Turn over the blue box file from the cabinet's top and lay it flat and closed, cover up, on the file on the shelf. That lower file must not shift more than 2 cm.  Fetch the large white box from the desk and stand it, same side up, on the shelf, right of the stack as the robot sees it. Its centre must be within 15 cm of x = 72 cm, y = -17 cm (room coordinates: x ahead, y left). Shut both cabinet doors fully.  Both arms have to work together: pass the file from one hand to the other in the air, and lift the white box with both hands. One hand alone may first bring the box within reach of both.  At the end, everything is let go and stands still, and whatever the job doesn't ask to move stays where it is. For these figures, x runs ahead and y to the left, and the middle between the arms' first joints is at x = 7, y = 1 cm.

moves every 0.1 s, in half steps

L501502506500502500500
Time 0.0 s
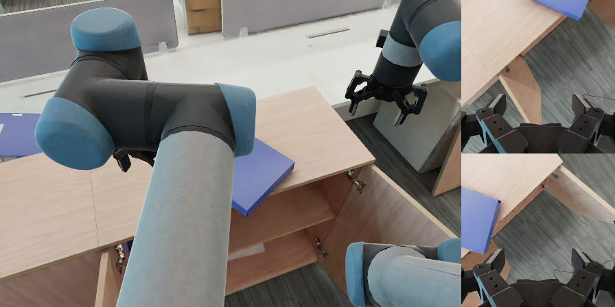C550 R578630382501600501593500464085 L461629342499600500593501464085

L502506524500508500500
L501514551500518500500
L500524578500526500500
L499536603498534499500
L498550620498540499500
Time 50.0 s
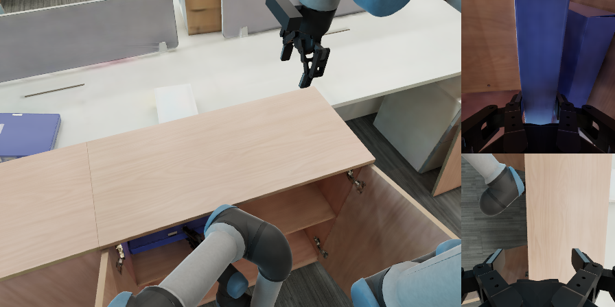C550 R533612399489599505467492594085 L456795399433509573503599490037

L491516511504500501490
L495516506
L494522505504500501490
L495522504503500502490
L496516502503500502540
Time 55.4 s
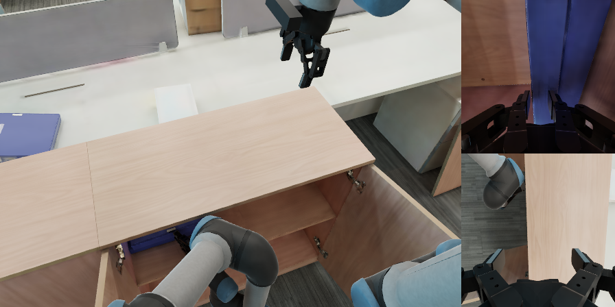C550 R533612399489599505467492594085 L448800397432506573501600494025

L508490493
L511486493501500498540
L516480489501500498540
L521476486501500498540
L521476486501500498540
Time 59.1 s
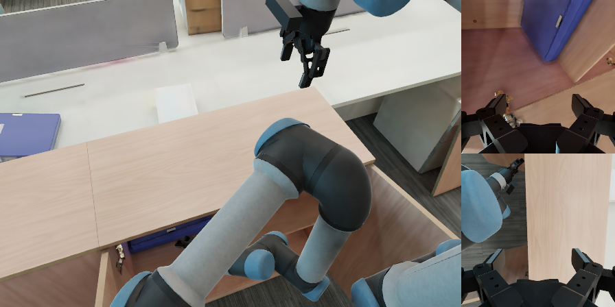C550 R533612399489599505467492594085 L464753358424555534544582463085

L556510470479520466500
L551506476482520471500
L545506482487518475500
L534502486491514483500
L522502492496510489500
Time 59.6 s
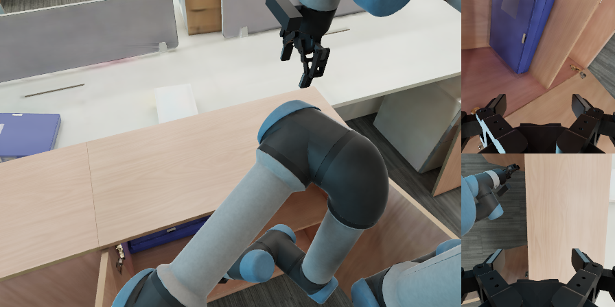C550 R533612399489599505467492594085 L473754354441573535553567449085

L510500497498506496500
hold
hold
hold
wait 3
L495490496499498502500
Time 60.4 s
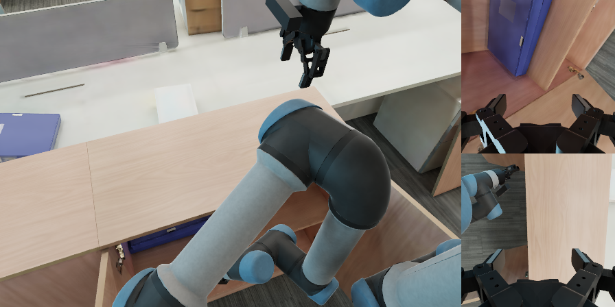C550 R533612399489599505467492594085 L475755353443574536553566447085

L481464488497496508500
L463428479495492516500
L446390471495488526500
L438360469495486532500
L433336469496486538500
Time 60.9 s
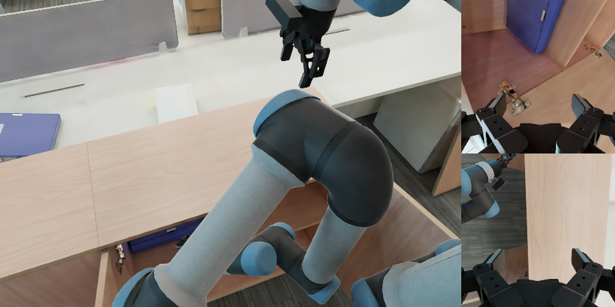C550 R533612399489599505467492594085 L465733348429564528545572448085

L435324473495488539500
L440320476495490542500
L449326484497494540500
L459342488497496536500
L471366495498498532500
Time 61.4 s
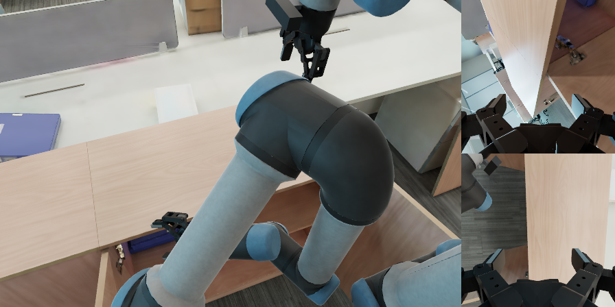C550 R533612399489599505467492594085 L453694343411540522524582447085

L478398498499500524500
L487438500499502514500
L494474501
L499494502
hold
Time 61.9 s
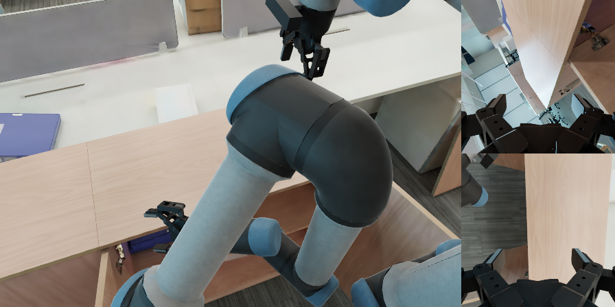C550 R533612399489599505467492594085 L451683343408533522517583447085

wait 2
L499496504500500503500
L497484518502500507500
L495470536505500514500
L492454559505502519500
L489444580507504523500
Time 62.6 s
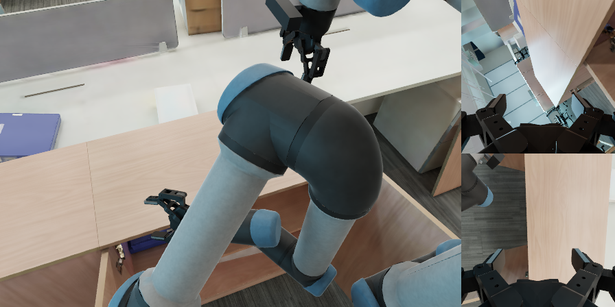C550 R533612399489599505467492594085 L450677351406524524508586449085

L485436597506506525500
L482434615505508526500
L478436630500510526500
L471444645498512526500
L464454651494514521500
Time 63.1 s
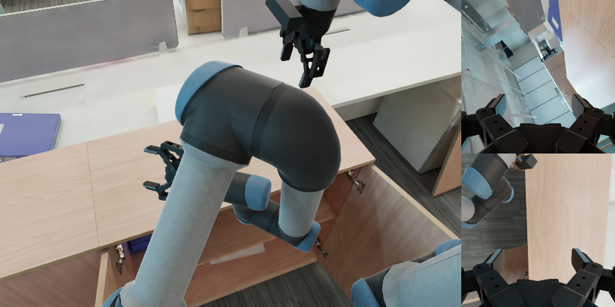C550 R533612399489599505467492594085 L445662380405504532487586451085

L454468657492516517500
L445480652490518510500
L437496646488516506500
L433508633486516499500
L432518617485512496500
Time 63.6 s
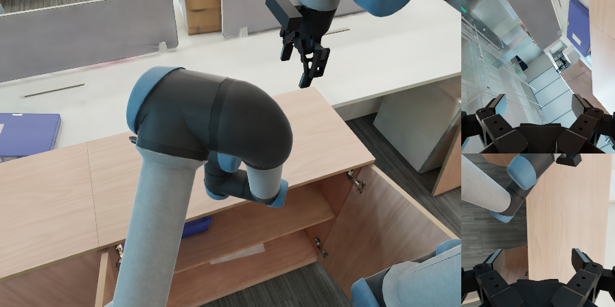C550 R533612399489599505467492594085 L432659413410502544475580446085

L435522597488512493500
L442522579491508493500
L453522554491506493500
L470518532494502495500
L485510513
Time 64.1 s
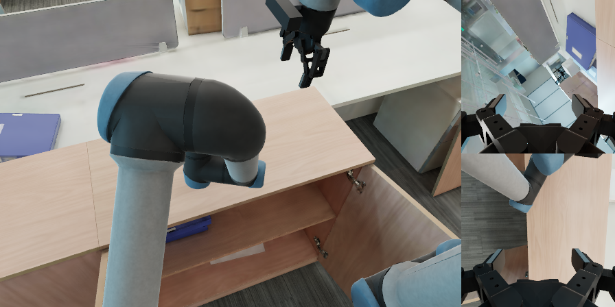C550 R533612399489599505467492594085 L422662427413510549476578442085

L495506504
L497506500
L497506500
L497504500
L497504500
L498504499
L498504499
L497504500
L497504500
L497504500
L498504499
L498504499
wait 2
L498506506
L498510522498504499500
L499520547495510496500
L499530573492514494500
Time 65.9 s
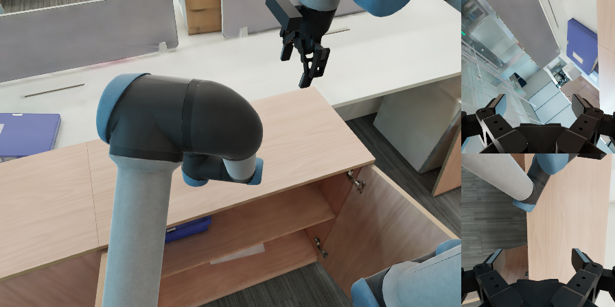C550 R533612399489599505467492594085 L422665433415512552475577441085

L499542596489516491500
L497552612487520487500
L494564625483522482500
L494574632482524478500
L493584633481524475500
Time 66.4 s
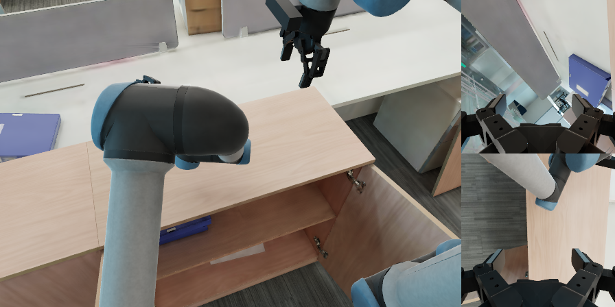C550 R533612399489599505467492594085 L421676457426527562474573437085

L492592631479526471500
L489600625479526466500
L489602615477524462500
L488602600477522457500
L489600585477520454500
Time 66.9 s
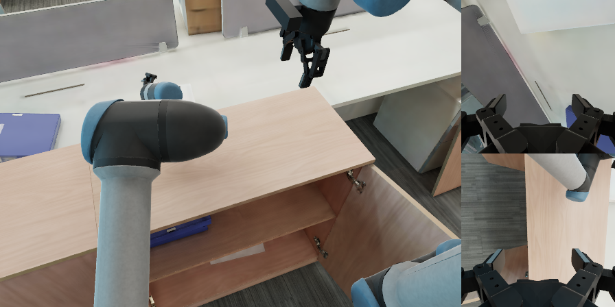C550 R533612399489599505467492594085 L419700487454558567482568429085

L490596568477518452500
L491588554475514450500
L492576537476512449500
L494566524478508447500
L495554509480506447500
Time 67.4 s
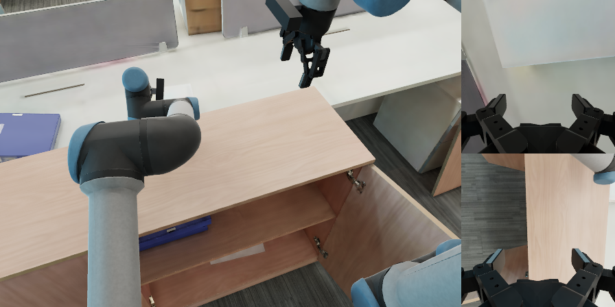C550 R533612399489599505467492594085 L418717498490581557499557418085

L497542500481504450500
L498528493481502452500
L497518490483500457500
L498512486486498459500
L497506485489498466500
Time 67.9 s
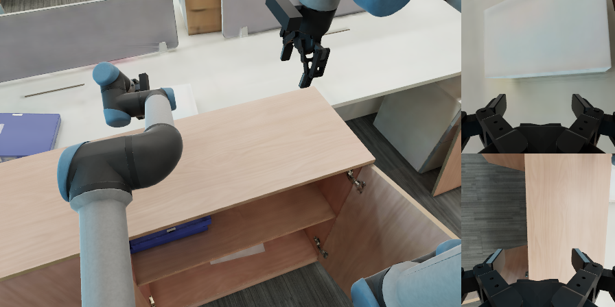C550 R533612399489599505467492594085 L418722496521586546517543412085

L497502485491498473500
L496500489493498479500
L498502493495498486500
L498504496498500493500
L500506497
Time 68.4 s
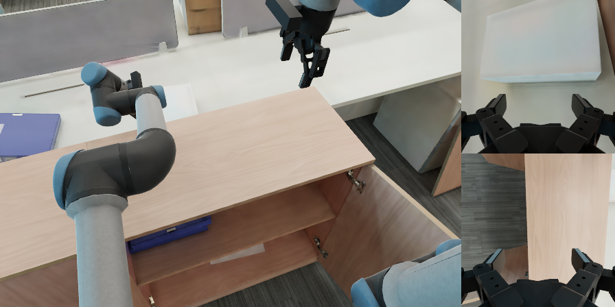C550 R533612399489599505467492594085 L417721494531585543523537410085

L498506499
L498506499
L498506499
L498504499
L498504499
L500504497
L500506497
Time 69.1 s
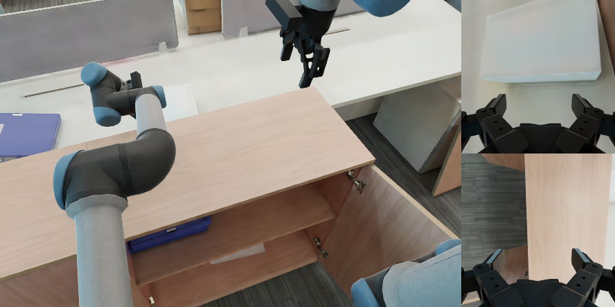C550 R533612399489599505467492594085 L417721494532585543523537410085

L498504499
hold
hold
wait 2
R497500508
R485502532502500501500
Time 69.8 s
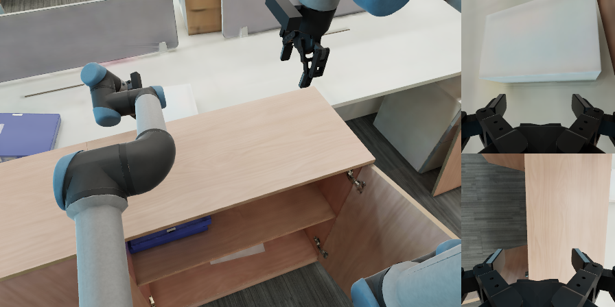C550 R533612400489599505467492594085 L417721494532585543523537410085

R471506566505500504500
R454512601506502505500
R441520631507502508500
R429534660507502508500
R419552683508502509500
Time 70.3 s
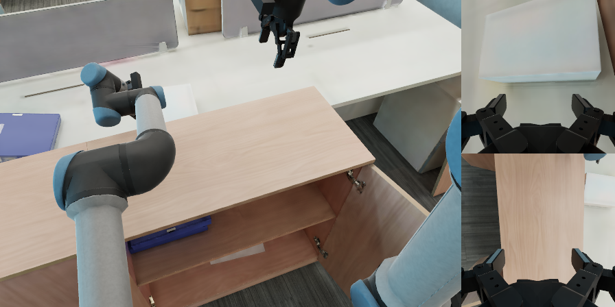C550 R521617427484598510468486594085 L417722494532585543523537410085

R411572697511502509500
R405594705511502511500
R402616705511502511500
R402640702511502511500
R403662690511502511500
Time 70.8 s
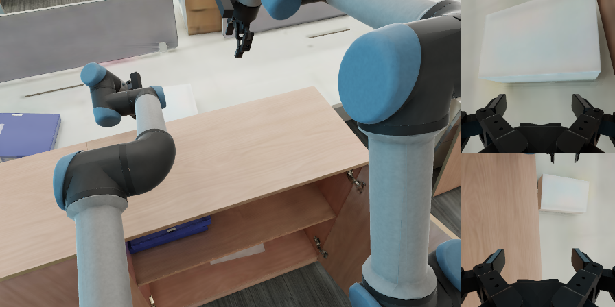C550 R501639469477596518471476592085 L417722494532585543523537410085

R407680676511502511500
R414692656511502511500
R423698635511502511500
R434700611509500512500
R443694587507500511500
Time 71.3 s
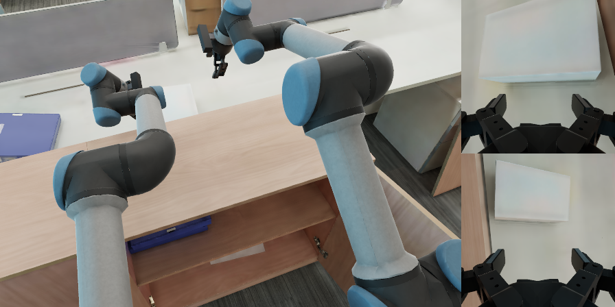C550 R481686506468591528475464590085 L417722494532585543523537410085

R451680566508500509500
R460658548507502508500
R473632532505500506500
R480600520504500505500
R487562510
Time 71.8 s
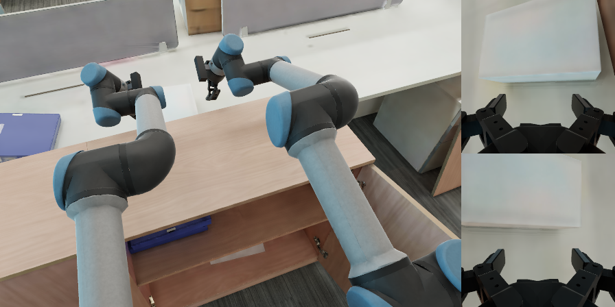C550 R474717515464588532477458588085 L417722494532585543523537410085

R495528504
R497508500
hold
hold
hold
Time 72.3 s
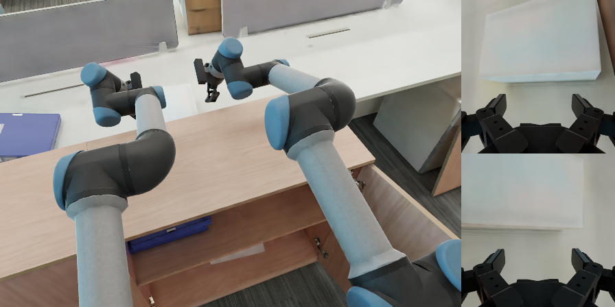C550 R474718516463587532477458588085 L417722494532585543523537410085

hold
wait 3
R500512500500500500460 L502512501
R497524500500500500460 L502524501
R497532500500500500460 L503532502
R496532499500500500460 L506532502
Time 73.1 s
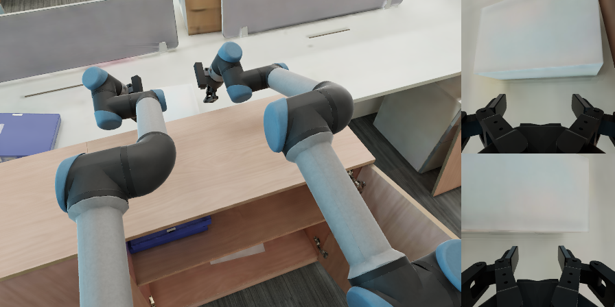C550 R473723516463587532477458588047 L417726494532585543523537410085

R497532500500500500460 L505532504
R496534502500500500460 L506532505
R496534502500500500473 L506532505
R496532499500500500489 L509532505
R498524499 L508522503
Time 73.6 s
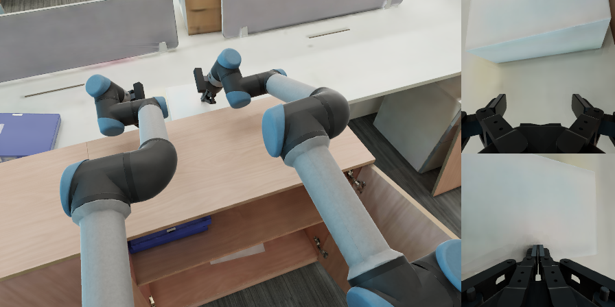C550 R472728516463587533478458588001 L417733495532585543523537410085

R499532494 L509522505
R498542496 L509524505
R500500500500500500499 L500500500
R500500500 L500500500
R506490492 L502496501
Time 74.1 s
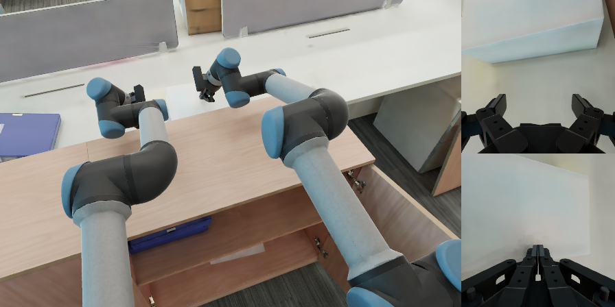C550 R471726518462586535478455586001 L417735494532585543523537410085

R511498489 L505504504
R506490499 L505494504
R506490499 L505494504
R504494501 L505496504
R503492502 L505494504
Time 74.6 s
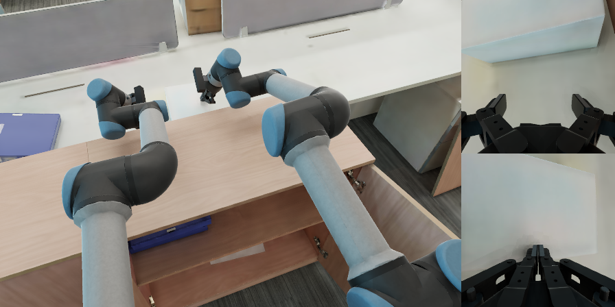C550 R472727516463587533478457588001 L417736494532585543523537410085

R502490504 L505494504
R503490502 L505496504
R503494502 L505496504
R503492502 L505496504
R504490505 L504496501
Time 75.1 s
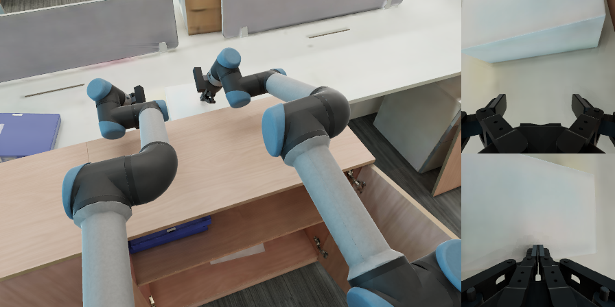C550 R472727516463587533478457588001 L417736494532585543523537410085

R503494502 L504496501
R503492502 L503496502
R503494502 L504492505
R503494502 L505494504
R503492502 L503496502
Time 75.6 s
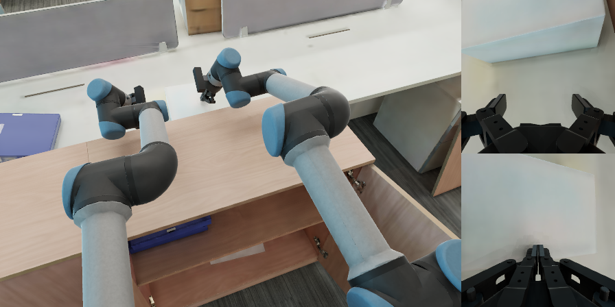C550 R472727516463587533478457588001 L417736494532585543523537410085

R503492502 L505494504
R503492502 L505492504
R505492504 L504496501
R505492504 L503494502
R503494502 L504490505
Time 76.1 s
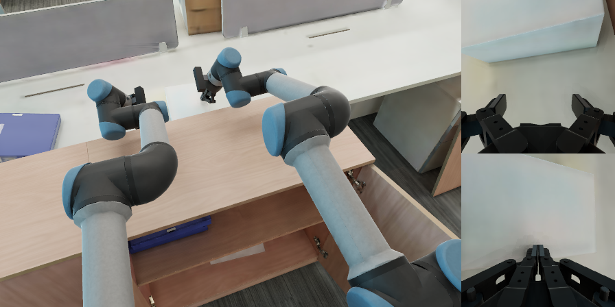C550 R472727516463587533478457588001 L417737494532585543523537410085

R500496503 L504490505
L505494504
L505494504
L503494502
L503494502
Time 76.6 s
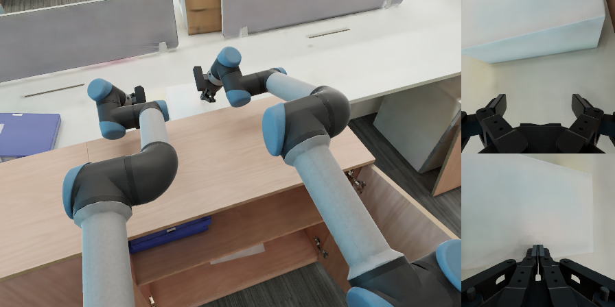C550 R472726516463587533478457587001 L418737494532585543523537410085

L502494501
L500494503
L500492503
R512504501 L512496507
R525506504 L521504509
R532506505 L529508512
R532502505 L530512510
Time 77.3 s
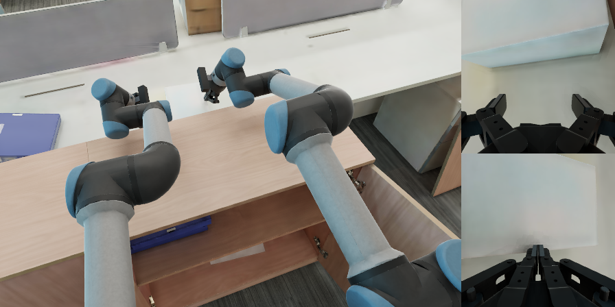C550 R476728517463587533478457588001 L421737496532585543523537410085

R531502506 L531512509
R532500507 L530514510
R532500507 L531516509
R531500506 L530516510
R518510503 L524514506
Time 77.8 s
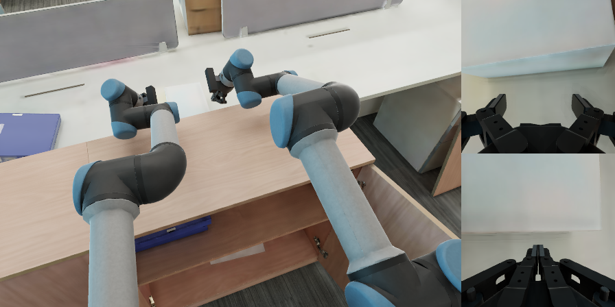C550 R483730518463587533478457588001 L427739498532585543523537410085

R506518502 L518512506
R500528500 L516510502
R500532500 L515510504
R498532499 L513508503
R498530499 L514504505
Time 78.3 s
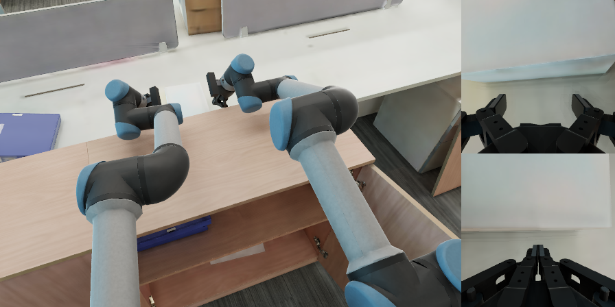C550 R483735518463587533478457587001 L430741499532585543523537410085

R500528500 L513506503
R500522500 L510506503
R494518498 L512510501
R488516496 L515514504
R486516495 L516516502
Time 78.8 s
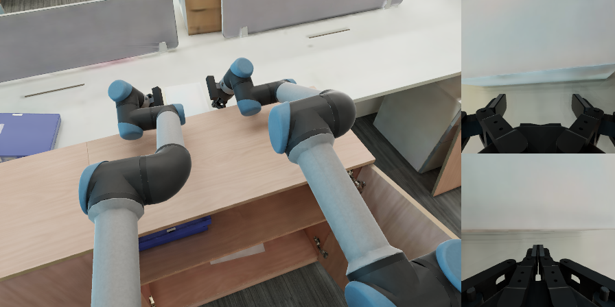C550 R483738518463587533478457587001 L432742500532584543523537410085

R485516493 L516516502
R486514495 L514514501
R486514495 L513514503
R486510495 L513510503
R486510492 L513506503
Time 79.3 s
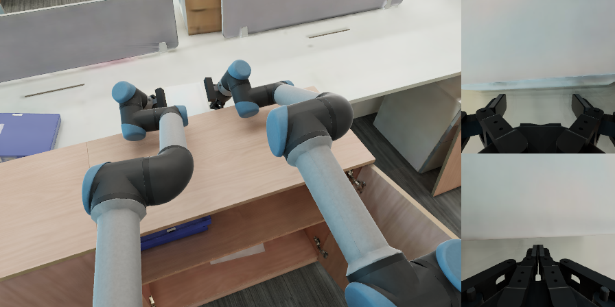C550 R481740518463587533478457587001 L434744500532585543523537410085

R486506492 L514504501
R488508493 L512502501
R488506493 L510500503
R489508494 L509496505
R489506494 L509498505
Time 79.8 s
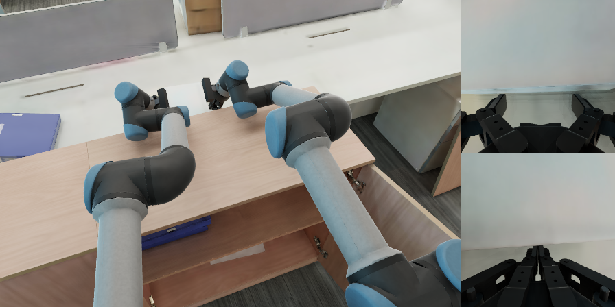C550 R479740517463587533478457587001 L436744501532585543523537410085

R489506494 L509500502
R491506493 L509498502
R491508493 L509498502
R489508494 L509496505
R488508493 L509496505
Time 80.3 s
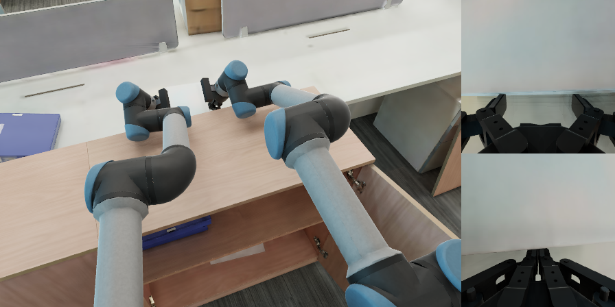C550 R478740517463587534478457587001 L437744501532585543523537410085

R489506491 L509496505
R489506491 L512498504
R486506492 L512498504
R485506491 L515498504
R485506491 L513496503
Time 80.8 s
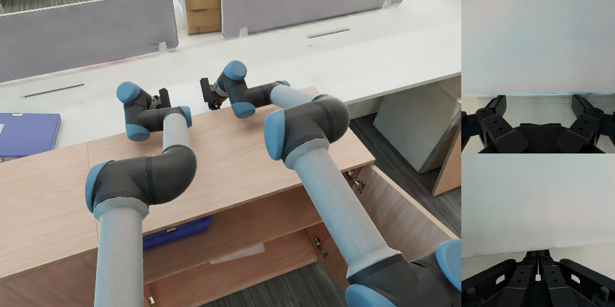C550 R477740517463587534478457587001 L437745501531585543523537410085

R486506489 L515496504
R486506489 L515496504
R486506489 L514496505
R486506489 L515498504
R486506489 L515498504
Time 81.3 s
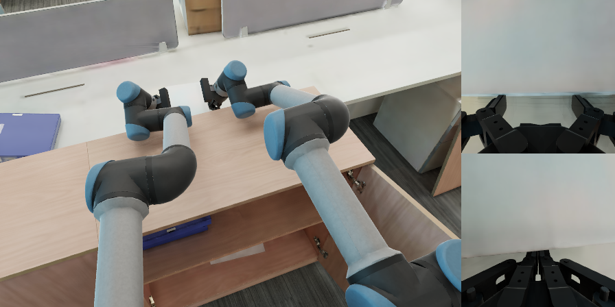C550 R478740517463587534478457587001 L437744501531585543523537410085

R486506489 L513498503
R486506489 L515496504
R486506489 L515496504
R486506489 L515496504
R486504489 L515496504
R486506489 L515496504
R486506489 L515496504
R486504489 L515496504
R486494489 L515484504
R486482489 L515472504
R486470489 L515462504
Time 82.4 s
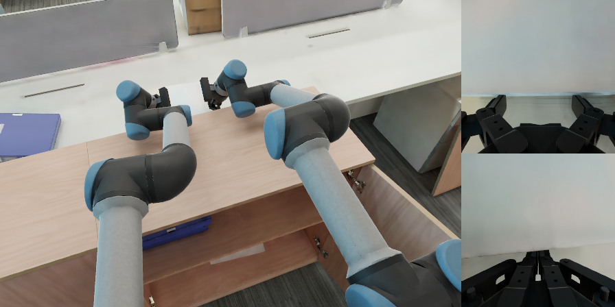C550 R478739517463587533478457588001 L437743501531585543523537410085

R485464491 L514458505
R486462492 L514456505
R486460492 L514456505
R485460491 L514456505
R485460493 L514454505
